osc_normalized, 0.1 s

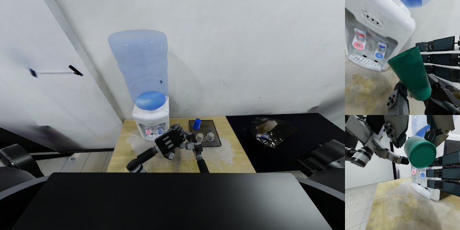R 345 -36 256, -13 99 -4, -68 -6 73, 88, tips -109 -51 140, -141 -151 138, -115 -170 137, -90 -189 129. L 368 -13 265, 61 13 -78, 77 -35 54, 46, tips -109 58 137, -124 131 132, -91 140 132, -61 150 124. Base. Camera 40 1 891, 66 0 -75, 0 -100 1

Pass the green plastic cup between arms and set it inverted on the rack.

[0.000, 0.000, 0.000, 0.000, 0.000, 0.000, -0.51, 0.000, 0.000, 0.000, 0.000, 0.000, 0.000, 0.000, 0.000, 0.000, 0.000, 0.000, 0.000, 0.000, 0.000, 0.000, 0.000, 0.000, 0.000, 0.20, 0.000, 0.000, 0.000, 0.000, 0.000, 0.000, 0.000, 0.000, 0.000, 0.000, 0.000, 0.000, 0.000, 0.000, 0.000]
